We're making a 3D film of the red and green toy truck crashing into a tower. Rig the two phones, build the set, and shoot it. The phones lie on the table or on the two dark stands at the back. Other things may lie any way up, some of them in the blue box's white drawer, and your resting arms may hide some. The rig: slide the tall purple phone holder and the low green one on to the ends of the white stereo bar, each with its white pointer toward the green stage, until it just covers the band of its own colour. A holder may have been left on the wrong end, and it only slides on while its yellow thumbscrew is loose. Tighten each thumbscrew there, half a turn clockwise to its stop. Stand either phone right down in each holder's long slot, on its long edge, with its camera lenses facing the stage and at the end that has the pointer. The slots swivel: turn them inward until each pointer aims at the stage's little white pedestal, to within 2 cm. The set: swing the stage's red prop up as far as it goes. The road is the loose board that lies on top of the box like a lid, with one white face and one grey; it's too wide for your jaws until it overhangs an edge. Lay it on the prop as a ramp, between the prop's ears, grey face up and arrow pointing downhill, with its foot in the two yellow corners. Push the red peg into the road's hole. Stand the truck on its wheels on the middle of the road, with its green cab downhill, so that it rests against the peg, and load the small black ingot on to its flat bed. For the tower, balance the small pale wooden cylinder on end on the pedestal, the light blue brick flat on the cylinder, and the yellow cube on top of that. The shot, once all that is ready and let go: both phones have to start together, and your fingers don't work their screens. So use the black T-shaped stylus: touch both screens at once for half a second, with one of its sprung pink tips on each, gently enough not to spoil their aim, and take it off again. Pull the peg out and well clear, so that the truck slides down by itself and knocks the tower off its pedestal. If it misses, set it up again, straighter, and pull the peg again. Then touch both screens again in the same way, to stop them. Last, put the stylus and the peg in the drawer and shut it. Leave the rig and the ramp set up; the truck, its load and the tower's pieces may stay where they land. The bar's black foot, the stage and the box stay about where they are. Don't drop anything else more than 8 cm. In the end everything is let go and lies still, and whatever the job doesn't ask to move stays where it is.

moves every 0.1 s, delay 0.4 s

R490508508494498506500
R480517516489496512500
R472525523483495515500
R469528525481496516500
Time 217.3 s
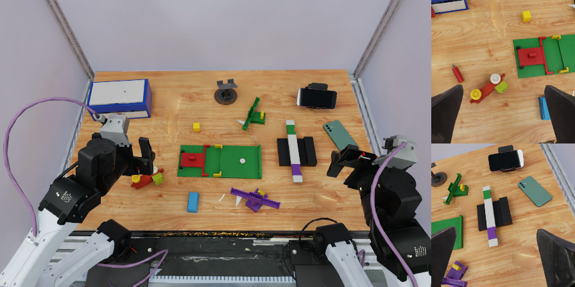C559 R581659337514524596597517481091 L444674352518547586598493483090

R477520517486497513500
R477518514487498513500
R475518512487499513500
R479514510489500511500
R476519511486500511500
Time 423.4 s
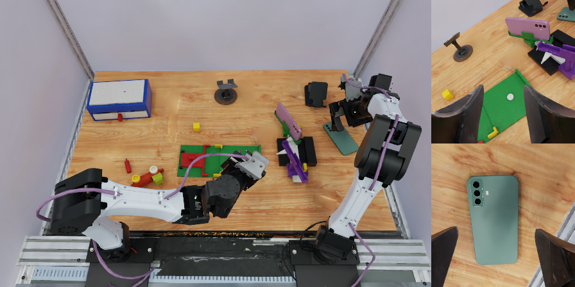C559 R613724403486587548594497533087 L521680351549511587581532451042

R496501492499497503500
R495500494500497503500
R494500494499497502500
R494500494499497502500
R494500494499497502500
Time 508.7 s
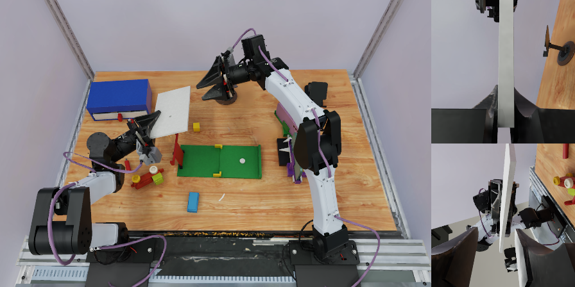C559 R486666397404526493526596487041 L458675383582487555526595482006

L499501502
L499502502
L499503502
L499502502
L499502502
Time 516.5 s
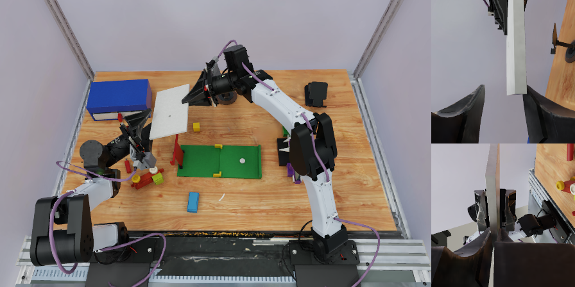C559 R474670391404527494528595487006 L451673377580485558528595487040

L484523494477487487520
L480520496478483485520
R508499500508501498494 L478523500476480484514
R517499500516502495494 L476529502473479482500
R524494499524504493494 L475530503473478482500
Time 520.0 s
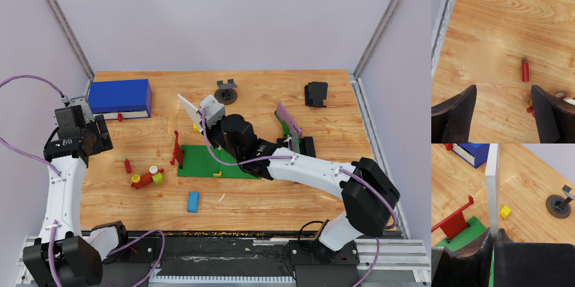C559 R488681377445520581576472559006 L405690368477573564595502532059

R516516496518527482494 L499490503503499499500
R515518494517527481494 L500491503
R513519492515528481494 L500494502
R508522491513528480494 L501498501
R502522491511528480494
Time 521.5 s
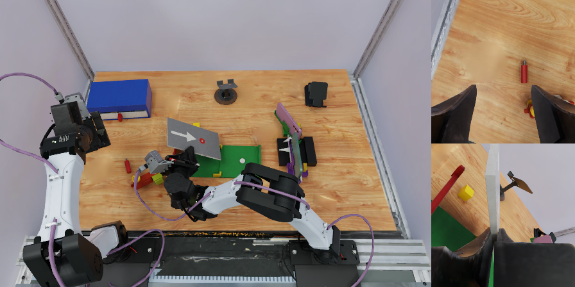C559 R475707371493502600555417506006 L405688368476572565594501534059

R506507491500509495494
R505508492500508495494
R504509491500508495494
R504509491500508495494
R504508491500508496494
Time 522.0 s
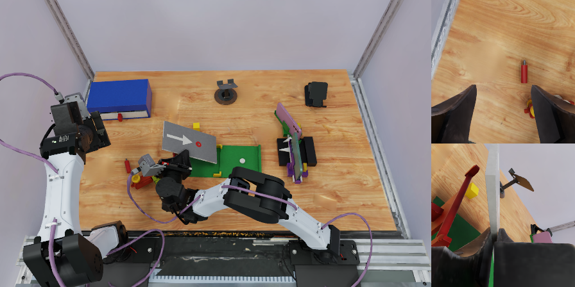C559 R471710371497501600553415502006 L405688368476572565594501534059

R506506491500507496494
R509504492500507497494
R510503492500506497494
R510503492500506497494
R510503492499506497494
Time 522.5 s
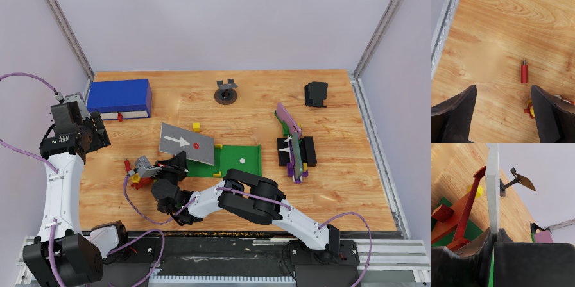C559 R469712371499500600551414501006 L405688368476572565594501534059

R510504492499506496494
R509504493499506496494
R508504495499505496494
R506504497499503497494
R504504499499502497494
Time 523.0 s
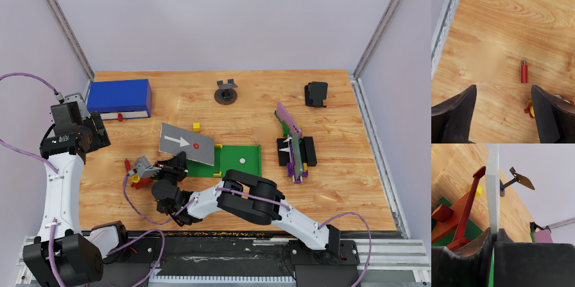C559 R470712370501500600551414499006 L405688368476572565594501534059

R502503500
R501503501
R500502501
hold
hold
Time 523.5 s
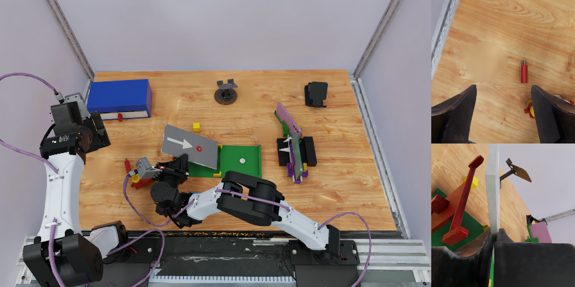C559 R471712369505500600549413498006 L405688368476572565594501534059

hold
R500503500501499502494
R501505499501499503494
R502508499501499503494
R503509498
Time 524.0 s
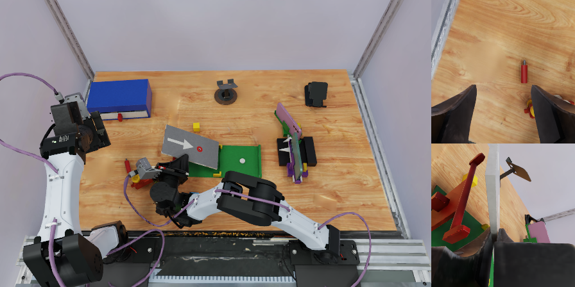C559 R472713369505501600548412498006 L405688368476572565594500534059

R502507498
R502506498500498501494
R502506498
R502504498
hold
hold
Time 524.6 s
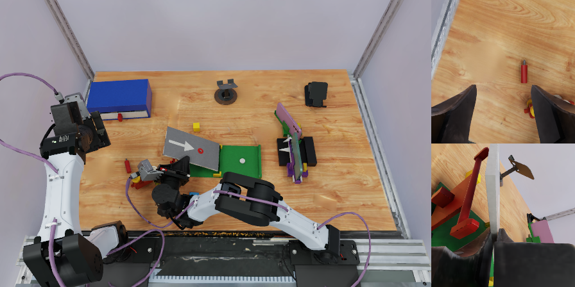C559 R472716369505501600548413498006 L405688368476572565594500534059

hold
R499501499501499504494
R498502499502499505494
R497504499502499505494
R497508499502499504494
R498508499
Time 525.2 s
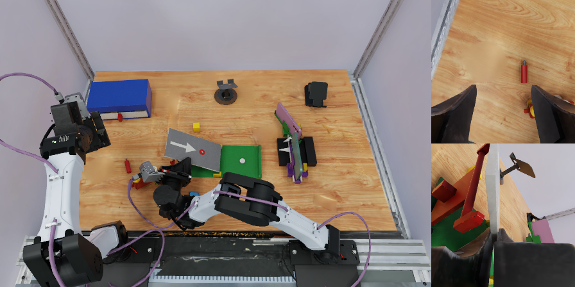C559 R473717368505501600548412498006 L405688368476572565594500534059

R498507499
R498504500
R499503500
R500504500500499500494
R500505500
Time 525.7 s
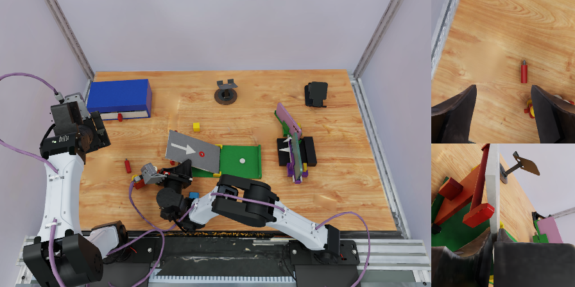C559 R473721368505500600551414497006 L405688368476572565594500534059

R501507500
R501506500
R501506500
R501506501
R501506501
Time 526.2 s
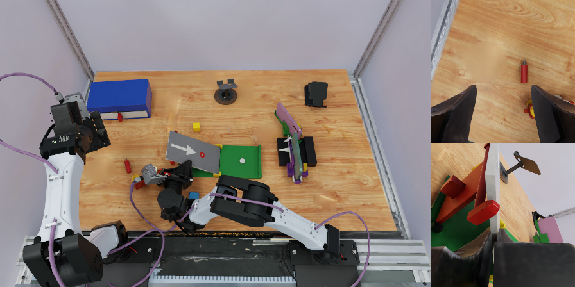C559 R473721368504499600550414497006 L405688368476572565594500534059

R501506501
R501505501
R501505500
R501505500
R501504500
R501504501
R501504501
R501504500
R501504500500500501520
R501504500500500501520
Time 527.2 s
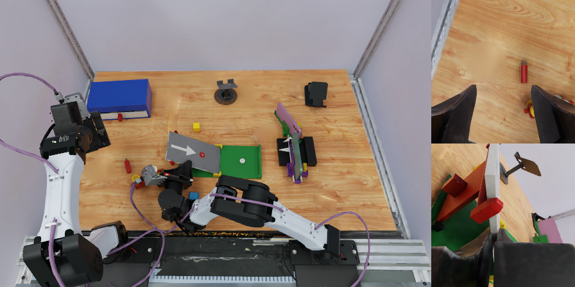C559 R473721368504499600550414498007 L405688368476572565594500534059

R501503500500501500518
R499495501
R499491501
R499492501
R499492501
R497491494500502497500
R496490487499503497500
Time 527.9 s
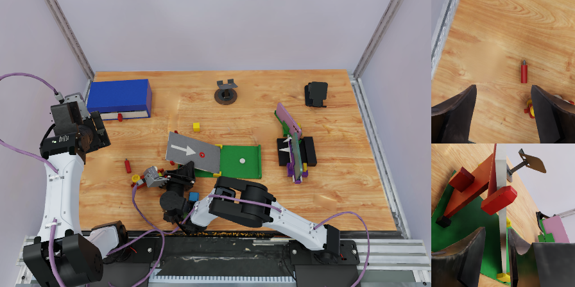C559 R474724368504500600552415498025 L405688368476572565594500534059

R491488481
R489488476499501499500
R487487477
R490486481
R492487487
R493487488501500502500
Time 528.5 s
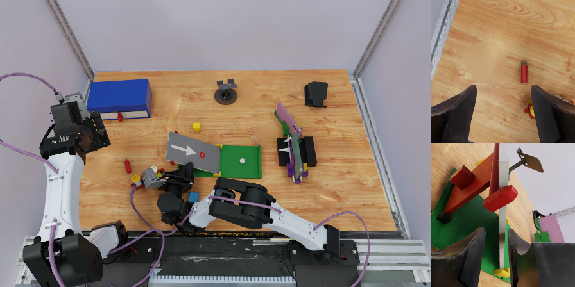C559 R472723363505500600548412498025 L405688368476572565594500534059

R493487490501500503500
R493487489501500503500
R492489489500500504500
R492490488500500503500
R494492490
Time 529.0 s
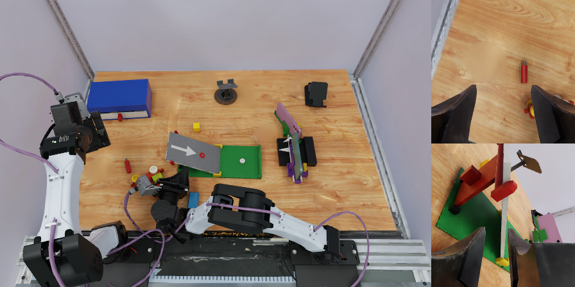C559 R470722359504500600548412498025 L405688368476572565594500534059

R495492493
R497493495
R497493496
R497493496
R497493496
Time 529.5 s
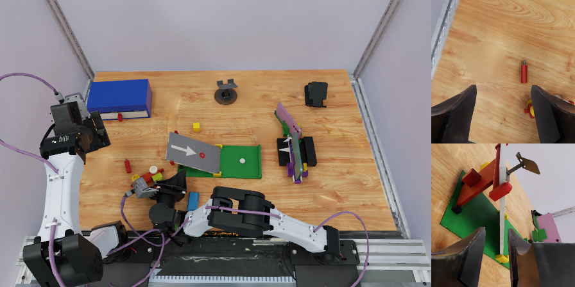C559 R468721357503500600549413498025 L405688368476572565594500534059

R497494497
R498495497
R499495499
R500495500
R500495501
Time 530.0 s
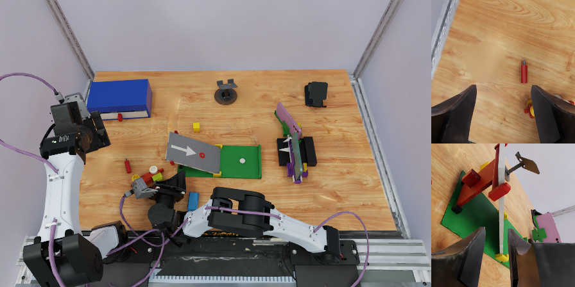C559 R467720356504500600549413498025 L405688368476572565594500534059

R500495501
R500495500
R500496500
R500498501
hold
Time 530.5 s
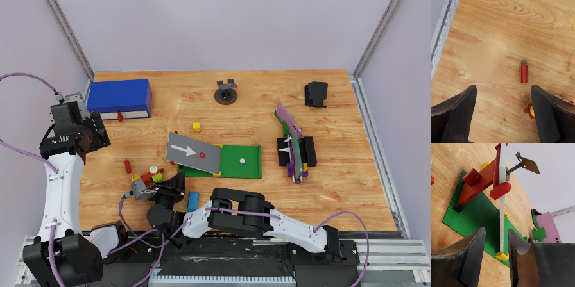C559 R467720356504500600550413498025 L405688368476572565594500534059

hold
hold
R502493500499491499500
R503486500498483497500
R511477499497476495534
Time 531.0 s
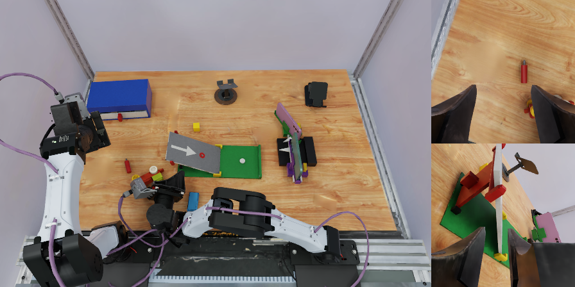C559 R467719356504500600551414498025 L405688368476572565594500534059

R513473498496471495534
R516479497495469493524
R518487497495469491500
R519496496494469489500
R521501497494469488500
R522504496493469487500 L502508507504498501491
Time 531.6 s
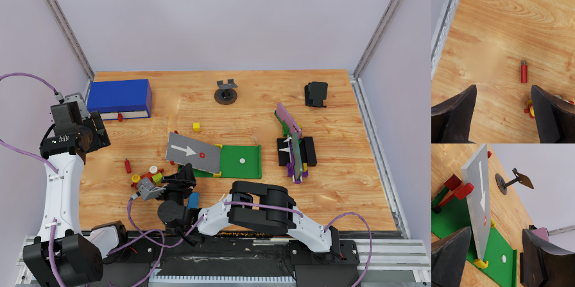C559 R474707355481503598547413511059 L405688368476572565594500534059

R522505494493469487500 L505516514509496502491
R519507492493470487500 L509530514509496501493
R517510490493471486500 L514539512507496500500
R513515490494475486500 L511533511506496500500
R513518489494476486500 L511533510506496501500
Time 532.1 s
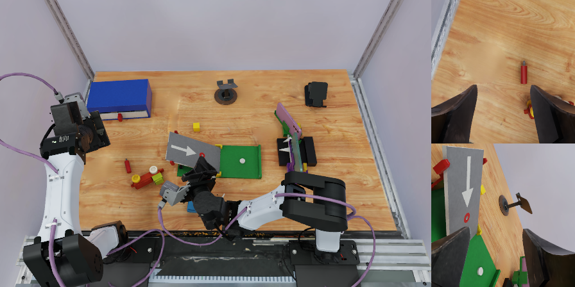C559 R485699353450511586533411531059 L405689369475570567594500535051

R514519488494476486500 L511533509505496501500
R516519488494477487500 L512535507504497501500
R517515487494477489500 L512537503502497500500
R516514486494476489500 L512540500500497500500
R516516485493476489500 L512542497498498500500
